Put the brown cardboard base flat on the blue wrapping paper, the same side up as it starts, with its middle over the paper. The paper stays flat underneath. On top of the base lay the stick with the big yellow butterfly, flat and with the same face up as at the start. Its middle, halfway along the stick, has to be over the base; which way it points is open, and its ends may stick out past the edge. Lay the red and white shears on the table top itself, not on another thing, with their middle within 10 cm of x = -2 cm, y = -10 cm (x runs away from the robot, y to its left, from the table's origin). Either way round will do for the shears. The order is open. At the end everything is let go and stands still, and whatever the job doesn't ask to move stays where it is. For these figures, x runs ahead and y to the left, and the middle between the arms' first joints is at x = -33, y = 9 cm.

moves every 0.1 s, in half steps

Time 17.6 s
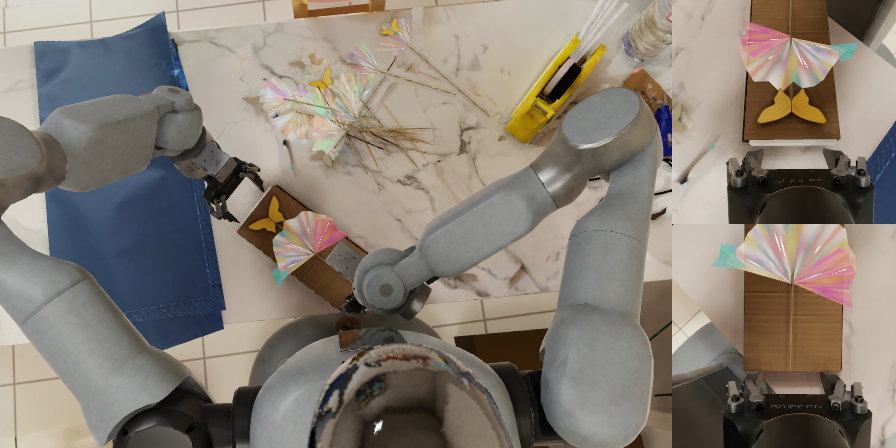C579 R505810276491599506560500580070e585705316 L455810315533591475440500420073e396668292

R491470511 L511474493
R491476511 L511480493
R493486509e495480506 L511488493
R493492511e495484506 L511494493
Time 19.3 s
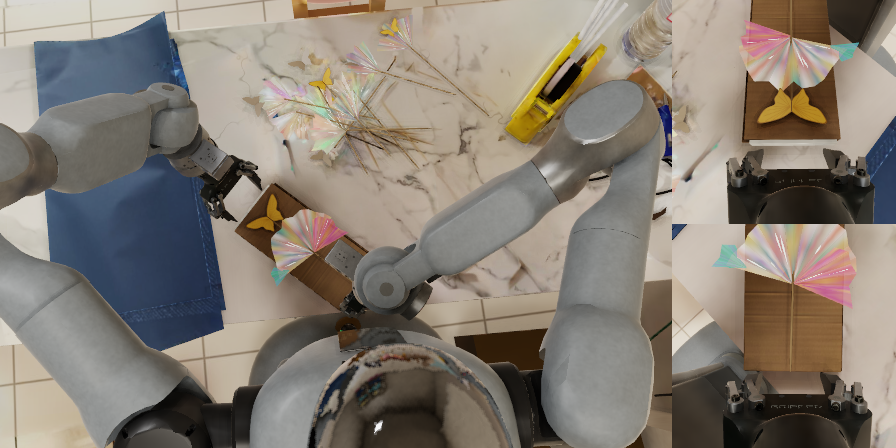C579 R504806277491599507559500581070e584702317 L453808314534591476441500419073e393666289

R454496522504492504500 L465498489498490498500
R443496527505490509500 L453496490498490498500
R437496528507488511500 L445496489498488498500
R435496530509486513500 L441498490500486498500
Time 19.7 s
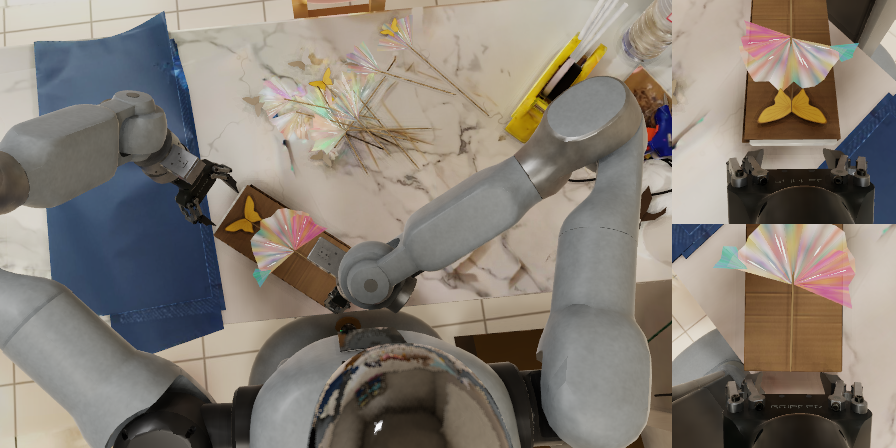C579 R496807280487599508552500585070e579702319 L442807313535591478448500415073e386666282

R431496532511486515500 L439498488500486498500
R431496530510488517500 L441498488498486496500
R431496528510488519500 L441496488498486496500
R431494530510488519500 L441498490500486498500
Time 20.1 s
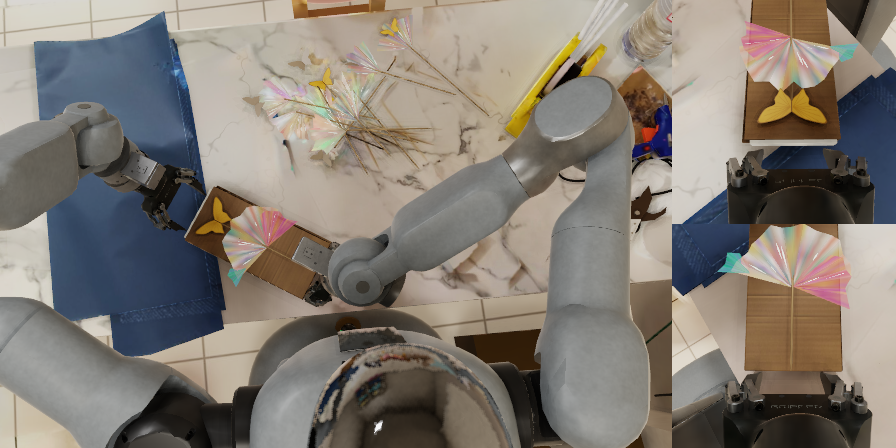C579 R484807284476596511543500590070e575703319 L427808311537591482457500410073e379666273

R431494528510488519500 L443498491500486498500
R431496528510488521500 L443496489498486496500
R431496528510486521500 L443496489498486496500
R433494528508488521500 L445496491500486496500
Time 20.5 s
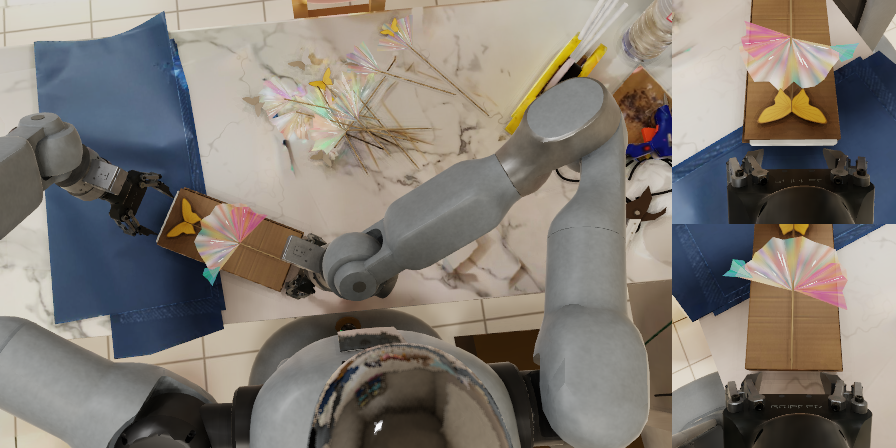C579 R472807288462592513534500594070e574704319 L414807310539591486466500406073e374668264

R431494528508488523500 L445498489500486496500
R429494525508488523500 L445498489500486498500
R429494525508488523500 L445496489500488498500
R429494525506488523500e497522494 L447496491500488496500
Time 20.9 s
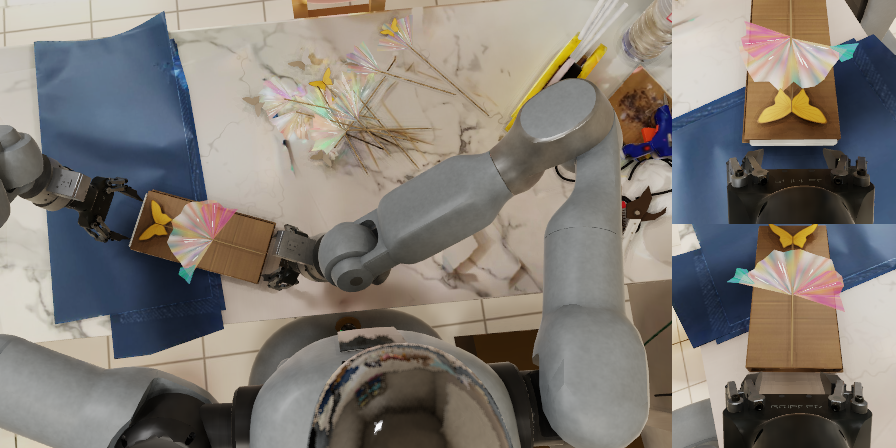C579 R460808292449585513525500597070e572705319 L400807308540591490475500403073e370669256

R429494525506488523500e499526492 L447498491500486496500
R427490527504488522500 L445498489500486496500
R425488527504488520500 L445498491500486496500
R425488527504488518500e487528493 L445498491500486498500
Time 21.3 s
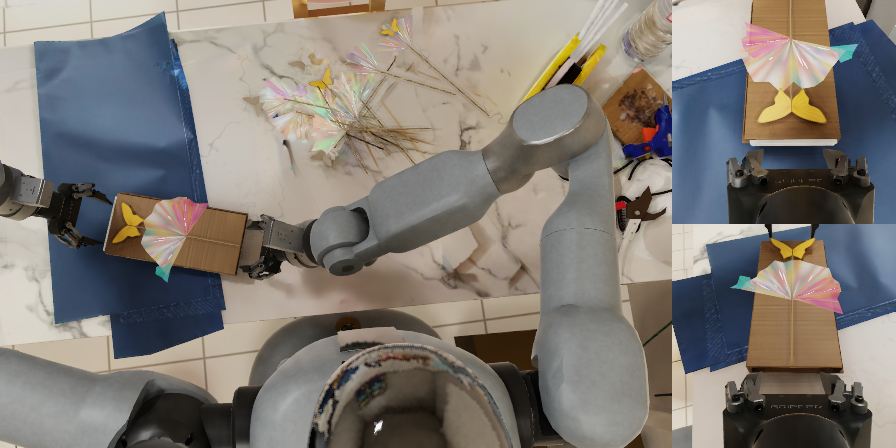C579 R448808296438578509515500599070e570709318 L387807306541591494485500401073e367671250

R423490525504488518500e487536489 L445498491500486498500
R423490525500488518500 L447498489500486496500e491520471
R425488525501486514500 L447500489500484496500e491522471
R427490527501486510500e466522495 L449502489500484496500
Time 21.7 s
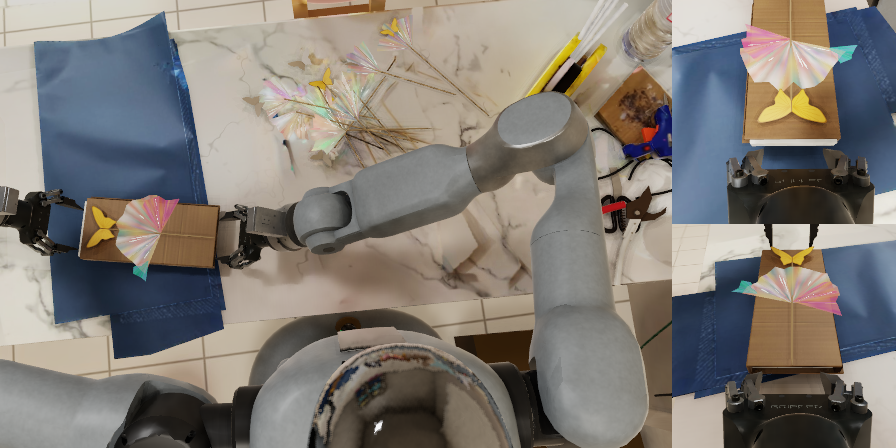C579 R436809301431573503504500600070e566713317 L374808304542591498496500400073e366675246

R434494522501492508500e471536487 L458508496500490498500
R441502512499498506500 L466514501
R453510506 L480522502
R463514505e482538482 L488528503e504522520
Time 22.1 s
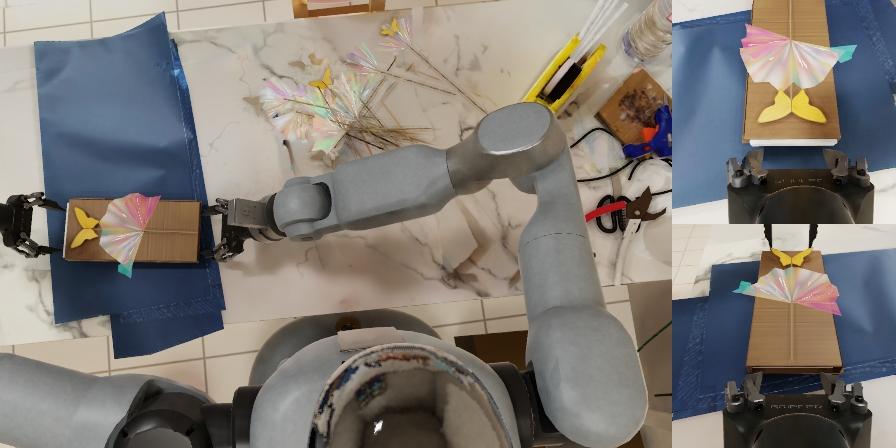C579 R429813303431572501501500600070e561718315 L367811304542591500499500400073e367677249

R474512502e496540480 L498526500e503522512
R478506498 L504520498
R498496502 L500508502
R514492501 L494502501
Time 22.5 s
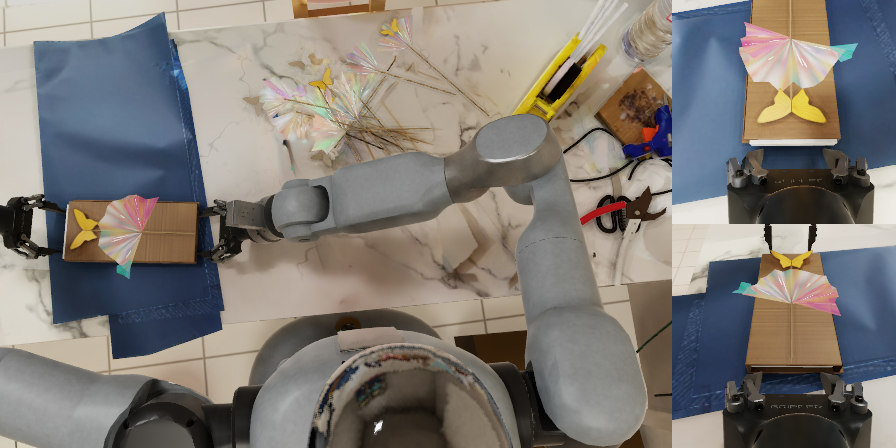C579 R428815303430571501502501600071e562723313 L366815304543590500499500400073e367680251

R524480500e541508494 L482496500
R528470499e545504496 L466494497
R525454494 L466476499
R519440494 L478462498
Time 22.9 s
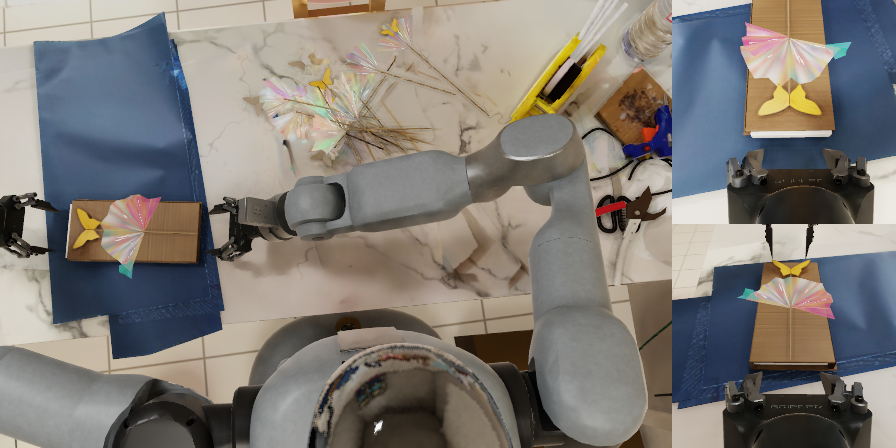C579 R433808303429571501502501600070e569722313 L363811304543590499498500400073e367680251

R514430497 L486454501
R516432498 L490454497
R516434498 L490454497e489498449
R518434498 L490454497e489502447
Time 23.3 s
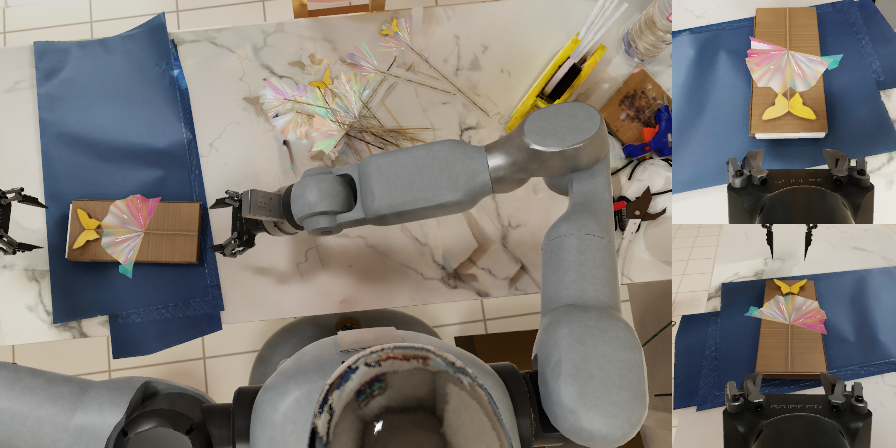C579 R436795303429571501502501600070e574716315 L361802303543590499498500400073e365678244

R514444497 L494462501
R510456497e509456515 L496472504
R506478499e501466512 L494488497
R504494500 L492498495
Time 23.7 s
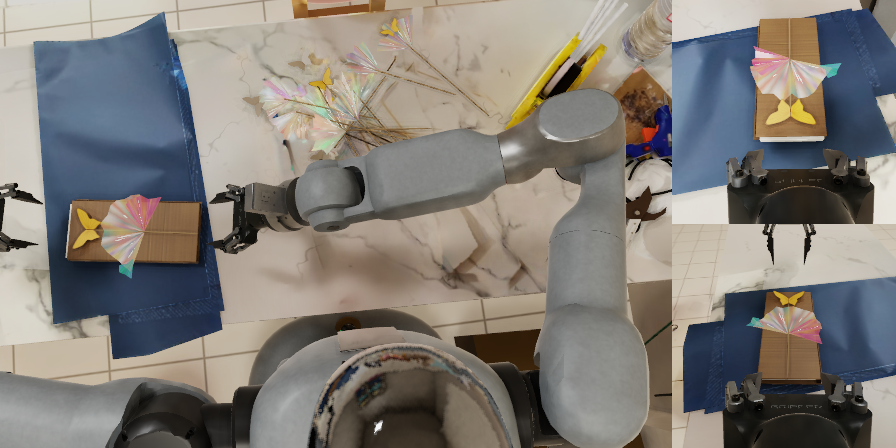C579 R438787303429570501502500600070e576710317 L362797304543590499498500400073e364678239

R505504494 L492502495
R502504496 L492502495
R502504496 L492500495
R502504498 L494500497
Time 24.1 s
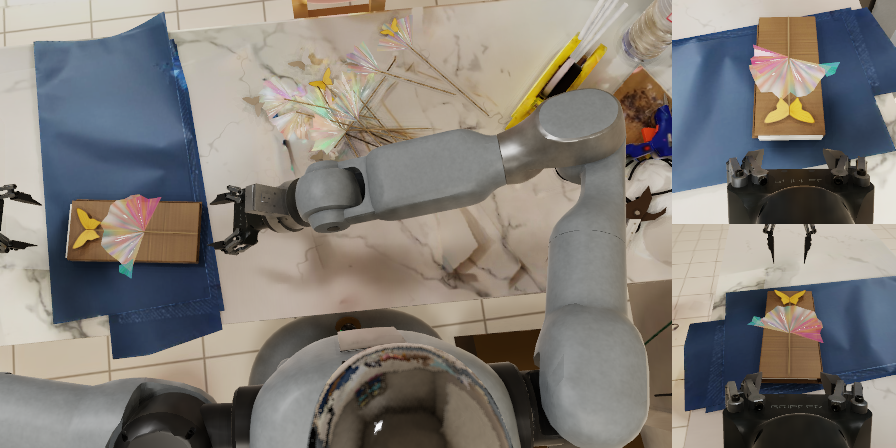C579 R438788303429570501502500600070e576710317 L361797304543590499498500400073e364678239

hold
hold
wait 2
R503498506e506500499
R514496523502502504500e525502494
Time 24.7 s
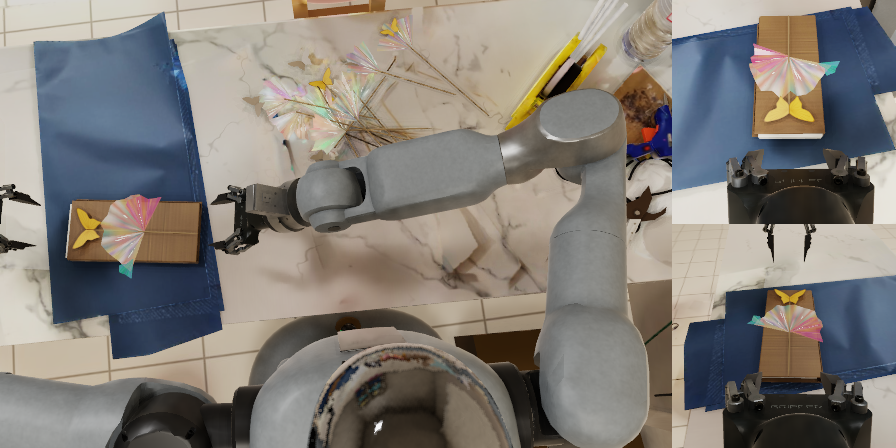C579 R438788304428570501502500600070e578710316 L360797304543590499498500400073e364678239

R529492551505502509500e549502487
R551490573507504511500e572500479
R574488593509504511500e591498468
R601492604511502511500e609494456
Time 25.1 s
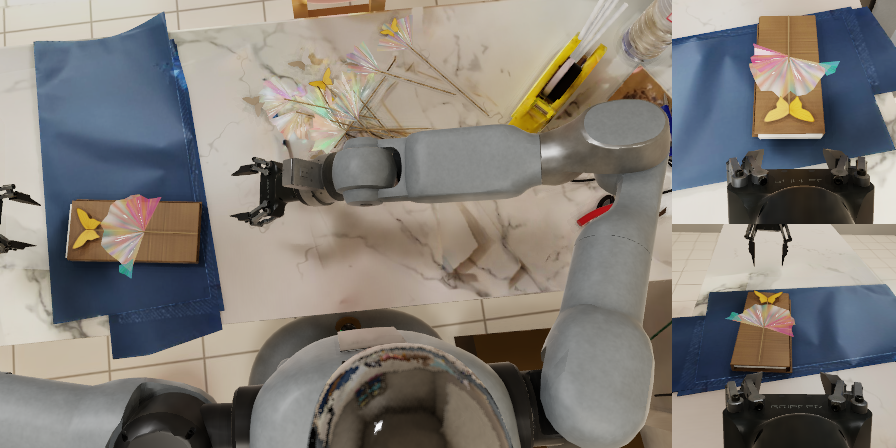C579 R450785318423564505502494600070e593709311 L361797304543590499498500400073e364678239

R628496609515500507500e618490443
R663508604518498500500e625484429
R692516591521496494500e627478414
R722528573521492486500e624472399
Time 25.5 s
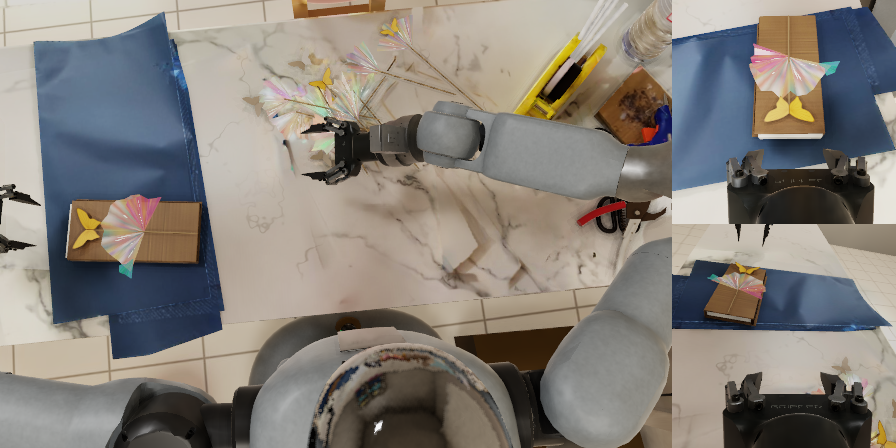C579 R484787336423563510496479598070e617706296 L361797304543590499498500400073e364678239

R750538550518490476500e615466388
R775544528515488465500e604458379
R791548501512488459500e590452374
R803544479507488452500e574450372
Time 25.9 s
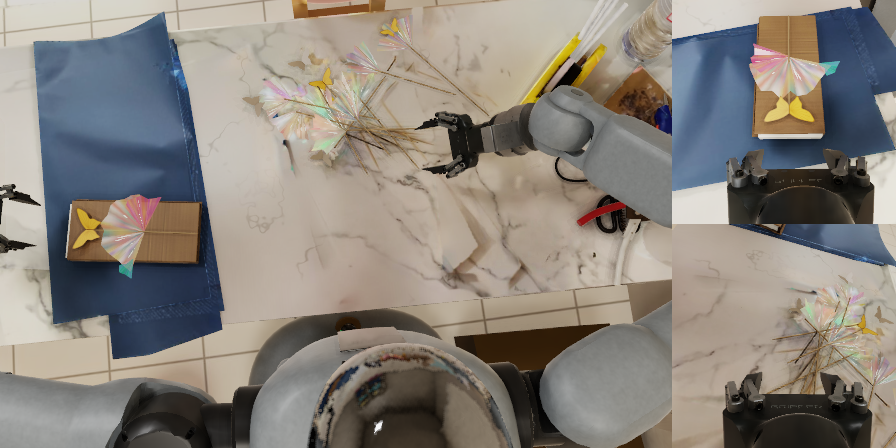C579 R539797339441580510478473594070e637697272 L361797304543590499498500400073e364678239

R810536453499490448500e560448373
R799520438495494447500e544448380
R778506424491496449500e530450390
R745492419488496455500e519454405
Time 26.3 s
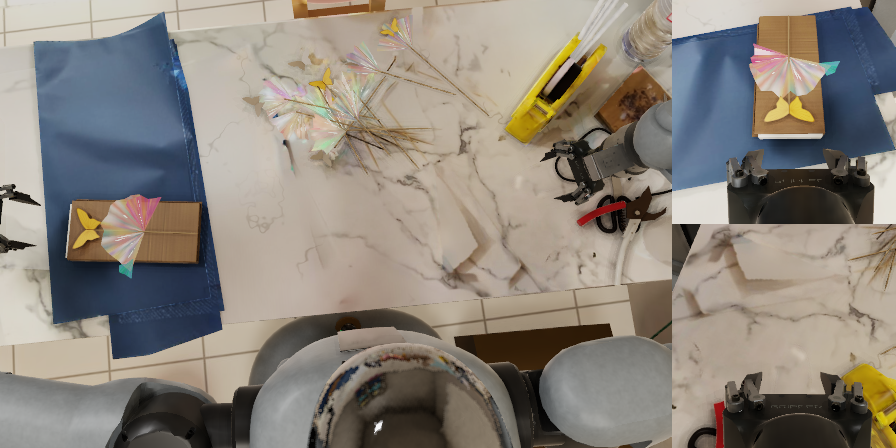C579 R598801324474596502464488592070e646688250 L361797304543590499498500400073e364678239

R702482427489498463500e511462423
R648480442491500471500e505472444
R588484466496502484500e503484466
R533492489499500494500e501494486
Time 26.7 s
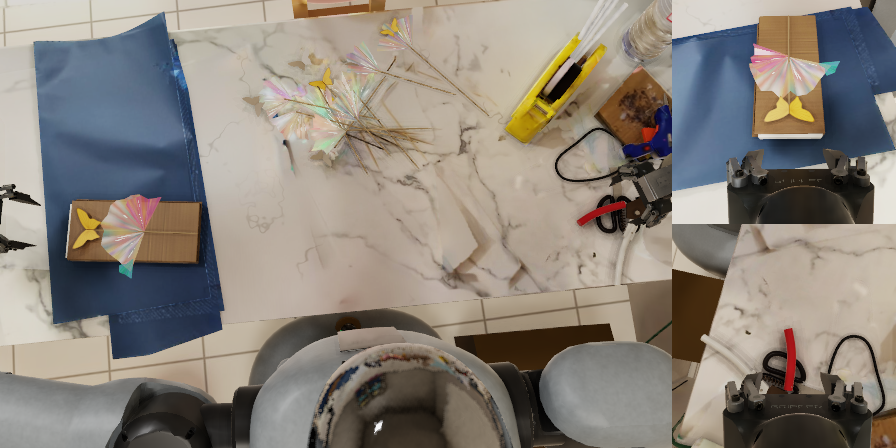C579 R624798314491600497462499593070e647682239 L361797304543590499498500400073e364678239

R508498499
hold
hold
hold
hold
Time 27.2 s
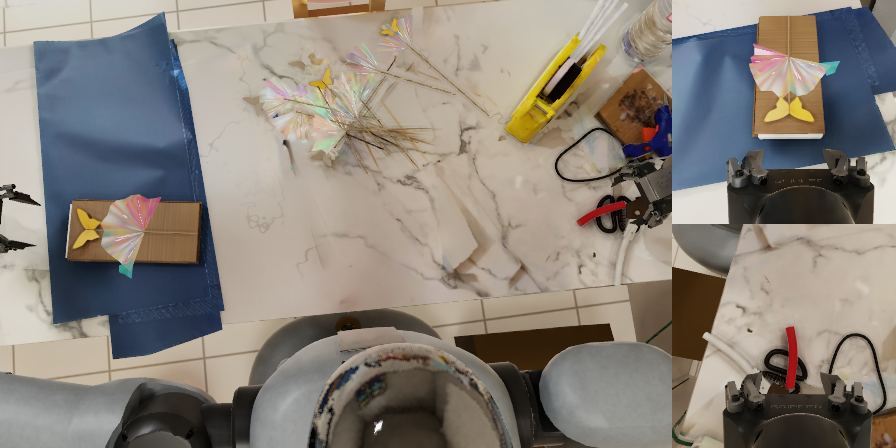C579 R624798314491600497462500592070e647682239 L361797304543590499498500400073e364678239

R490514497500500500486
R481530492500500500486
R465546485500500500470
R458556482500498500477
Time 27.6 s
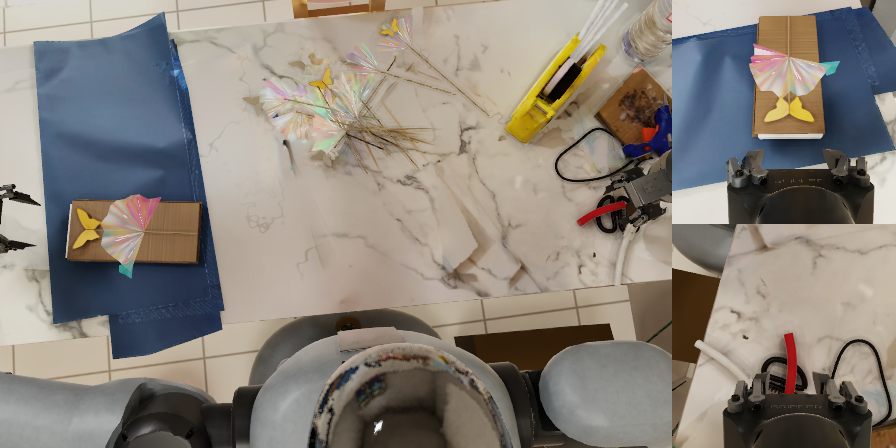C579 R620804313492600498462499593046e647683242 L361797304543590499498500400073e364678239

R463560482498498502478
R473558487498498502489
R491548493498500500494
R496538496
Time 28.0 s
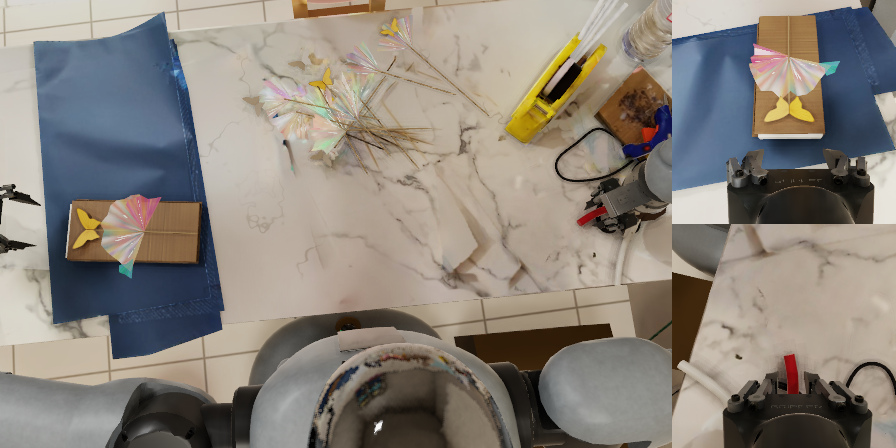C579 R616815311491600496461500592030e647686246 L361797304543590499498500400073e364678239

R502522498
R500510498
R502502500502500500470
R500502500502500500470
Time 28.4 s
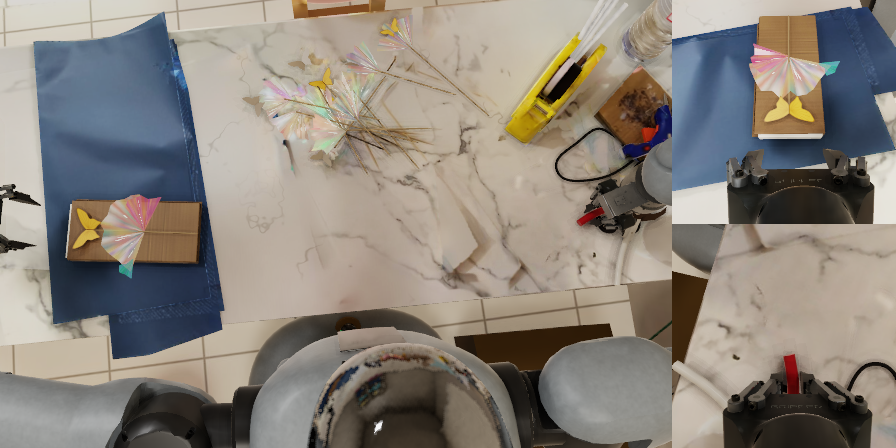C579 R616816312491600497461499592017e646687248 L361797304543590499498500400073e364678239

R500502498500500500480
R498500498500500500486
R498500498500500500486
R498500498500500500486
R500488498
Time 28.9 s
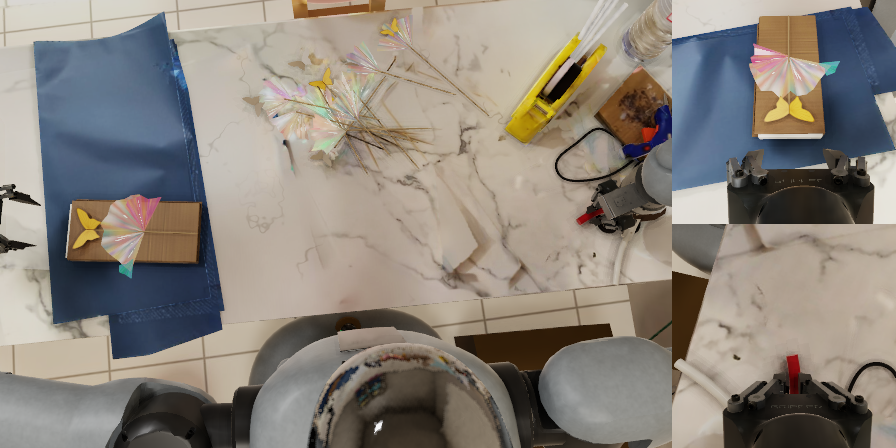C579 R616816311491600497461500592014e647687247 L361797304543590499498500400073e364678239

R500474500
R500458504
R499448510
R499452510
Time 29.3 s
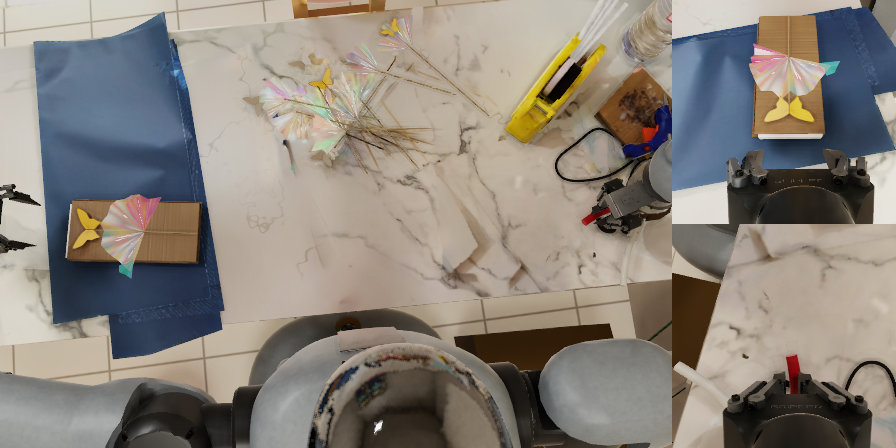C579 R616809310491600496461500592014e647685244 L361797304543590499498500400073e364678239

R499460510
R497478508
R499490506
R499494506
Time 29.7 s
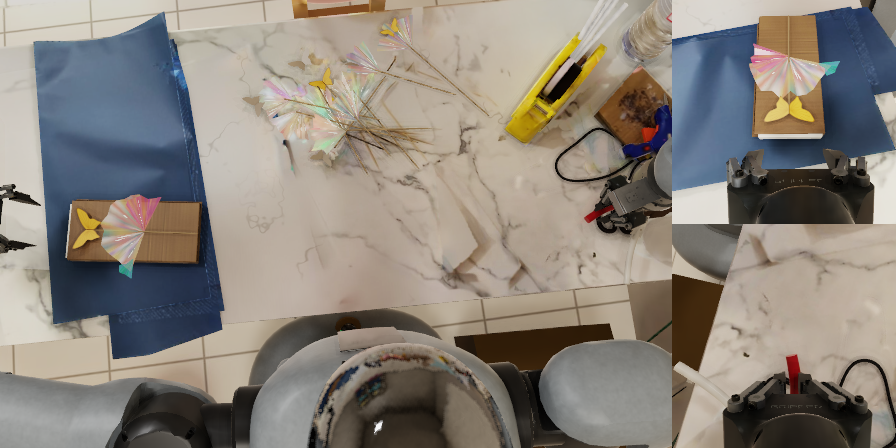C579 R616806310491600496461500592014e647684242 L361797304543590499498500400073e364678239

R501494506
R501496506
R501496506
R502496504
R502498502
R500498502
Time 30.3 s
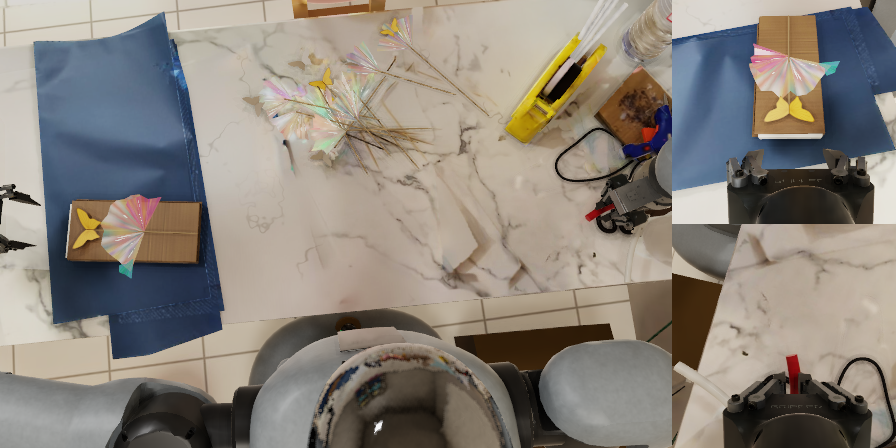C579 R616805311491600497461500592014e647684242 L361797304543590499498500400073e364678239

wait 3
R480502500
R462502502
R440502502
R432502502
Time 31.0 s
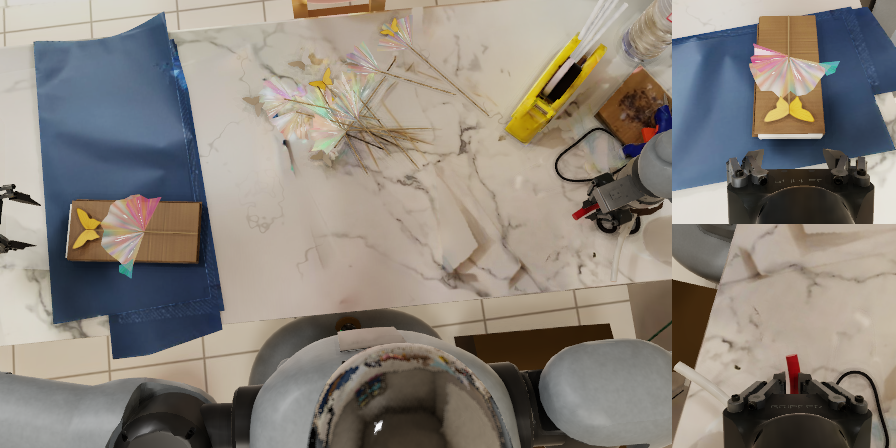C579 R608806312492600497462500593014e647685245 L361797304543590499498500400073e364678239

R423502503
R423502503
R425500503
R425500503
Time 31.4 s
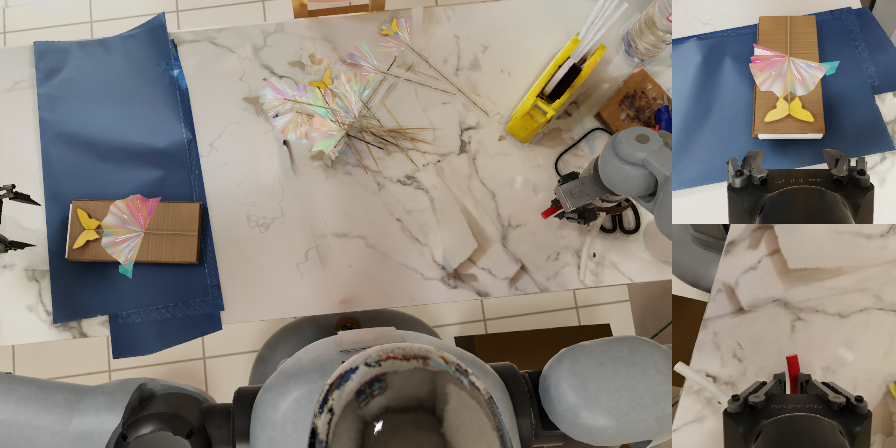C579 R594806312492600497462500593014e646689251 L361797304543590499498500400073e364678239

R425502505
R423502503
R425500503
R425500503
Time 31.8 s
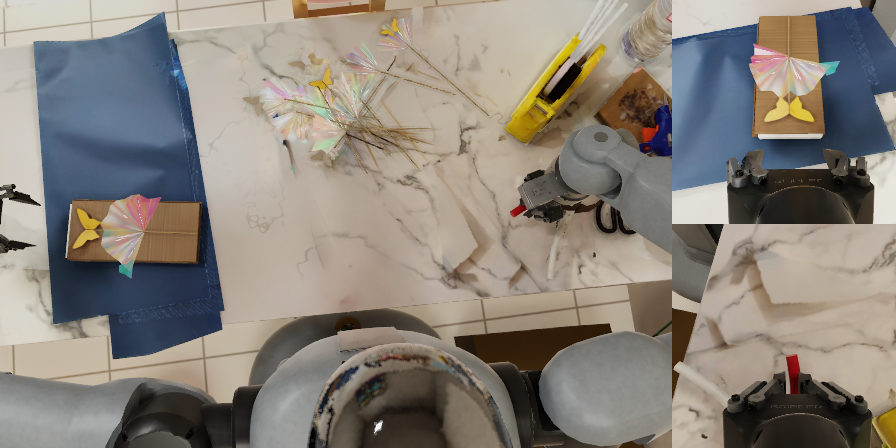C579 R580806313492600497462500593014e643693260 L361797304543590499498500400073e364678239

R425502503
R425502503
R425502503
R425500503
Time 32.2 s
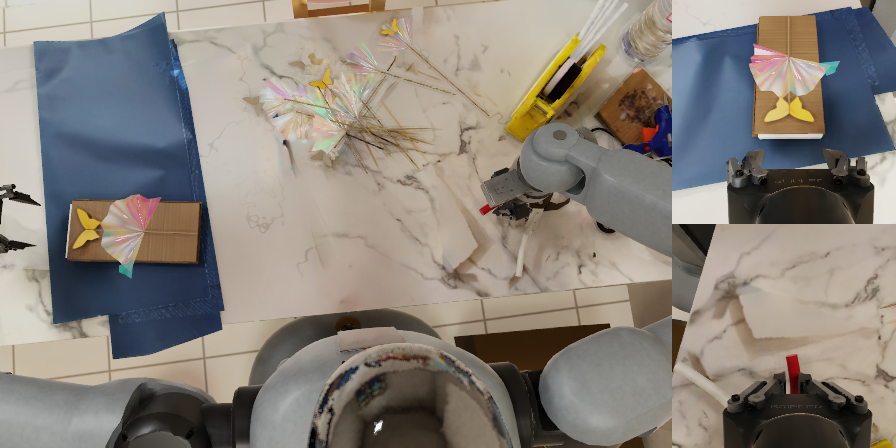C579 R565807314492600497462500593014e639698270 L361797304543590499498500400073e364678239

R426500501
R425502503
R425502503
R425502503
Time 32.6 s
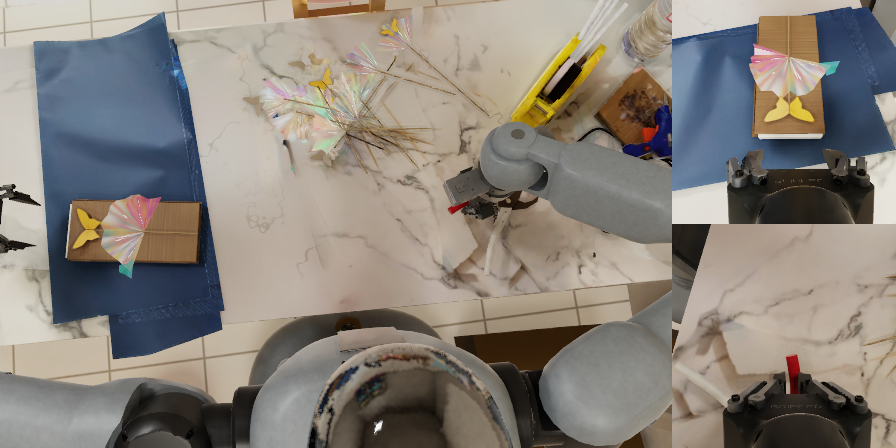C579 R551807315491600497462499592014e632704279 L361797304543590499498500400073e364678239

R429504503
R431506504
R458506502
R468512501
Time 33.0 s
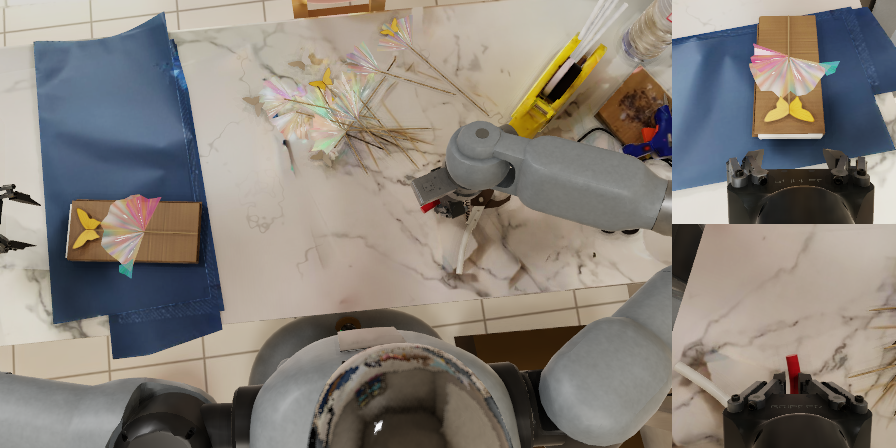C579 R539808316491600497461499592014e625709287 L361797304543590499498500400073e364678239

R470518503
R470518501
R478520498e482566480
R482522494
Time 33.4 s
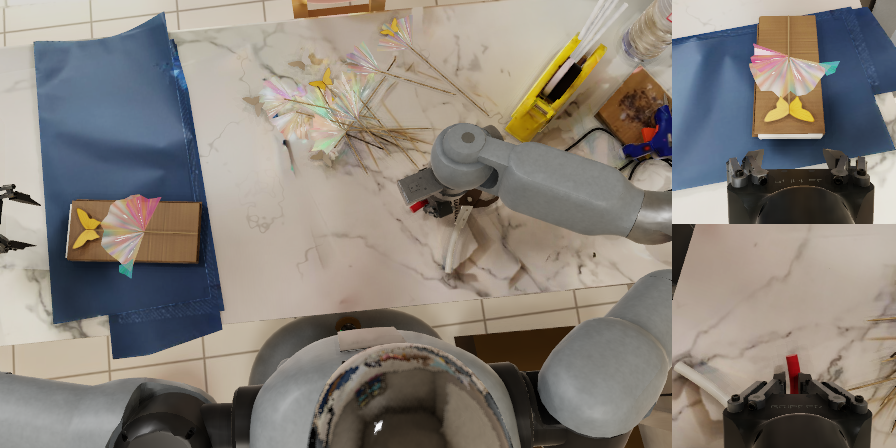C579 R535811316491600497461499592014e622720285 L361797304543590499498500400073e364678239

R488522497
R494518499
R494514501
R496514500
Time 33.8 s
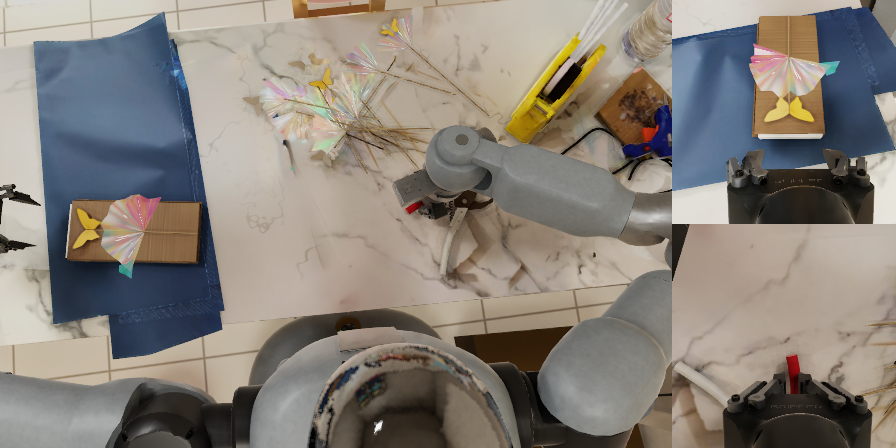C579 R533814316491600497461499592014e620723285 L361797304543590499498500400073e364678239

R498516498
R500516498
R500514498
R500510498500500500517
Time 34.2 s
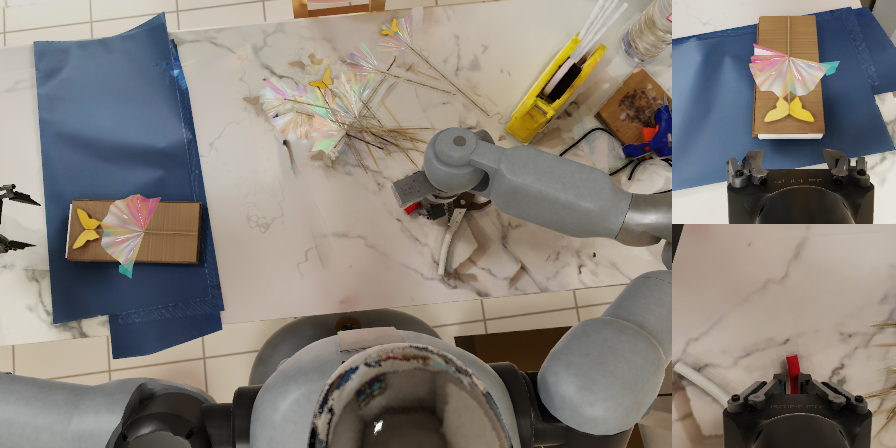C579 R533816316491600497462499592015e620724285 L361797304543590499498500400073e364678239

R500506498500500500517
R500504498500500500515
R500504498500500500505
R500504498
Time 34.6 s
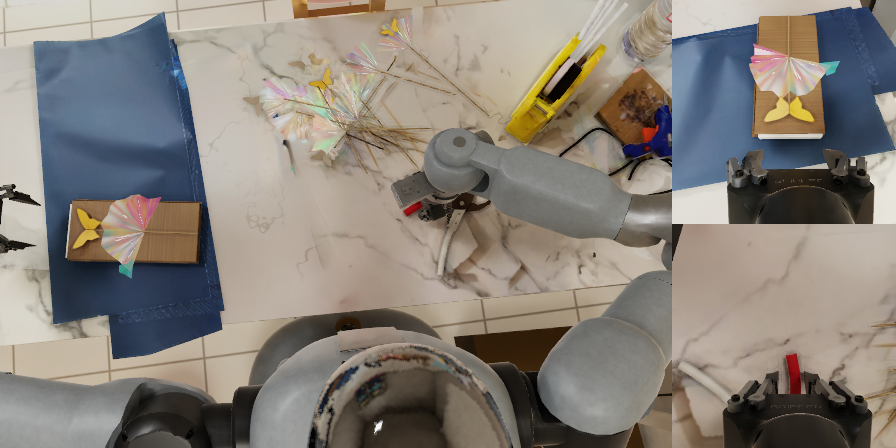C579 R533817316491600497462499592030e620724284 L361797304543590499498500400073e364678239

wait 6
R500484500
R502468500
R500444502
R498432504
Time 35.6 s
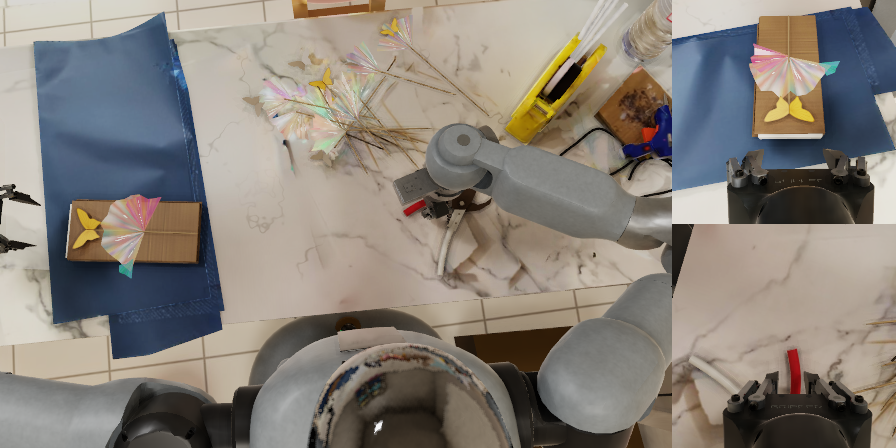C579 R534810316492600497461500592030e620725283 L361797304543590499498500400073e364678239

R494430501
R496430502
R496442502
R496452502
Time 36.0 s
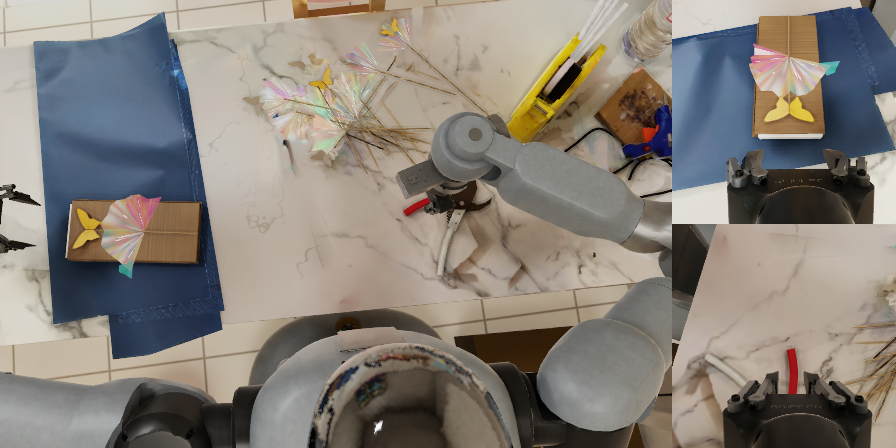C579 R533798316490599496461499592030e620726281 L361797304543590499498500400073e364678239

R502472502
R502488500
R500496496
R500496496
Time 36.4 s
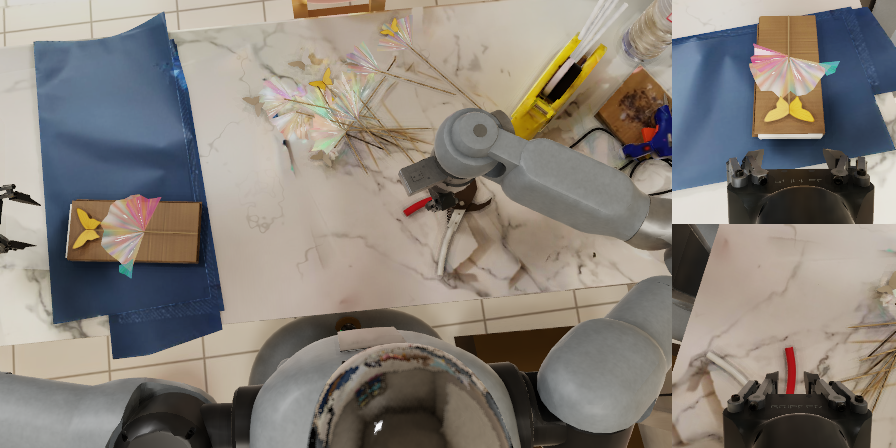C579 R533796316490599497461499592030e621724282 L361797304543590499498500400073e364678239

hold
hold
hold
hold
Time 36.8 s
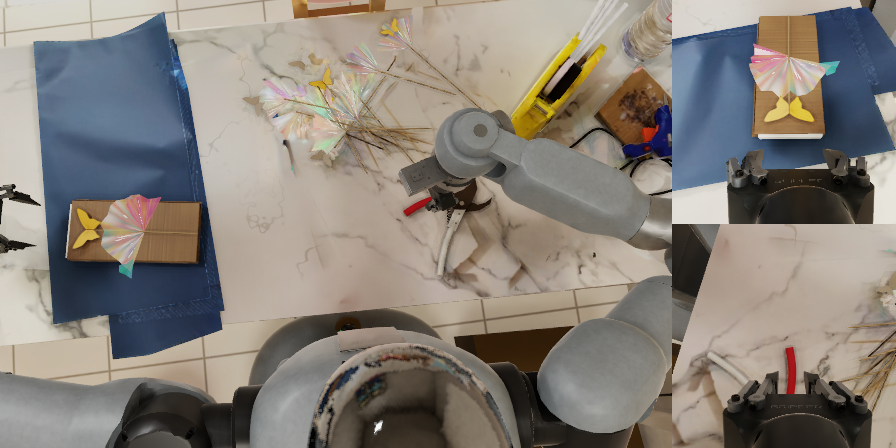C579 R533796316490599497461499592030e621724282 L361797304543590499498500400073e364678239

hold
hold
hold
hold
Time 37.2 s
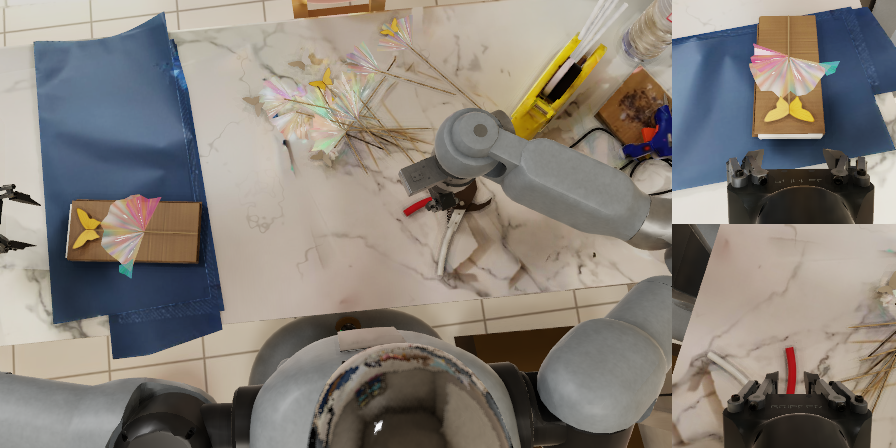C579 R533796316490599497461499592030e621724282 L361797304543590499498500400073e364678239

hold
hold
hold
hold
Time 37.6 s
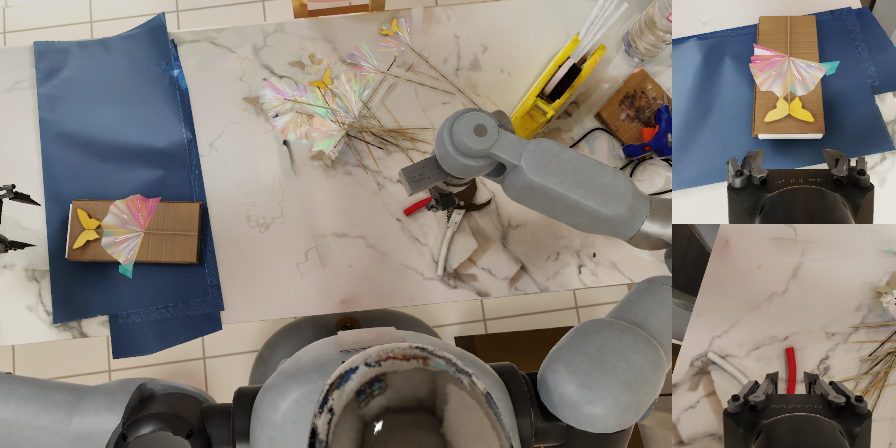C579 R533796316490599497461499592030e621724282 L361797304543590499498500400073e364678239

done
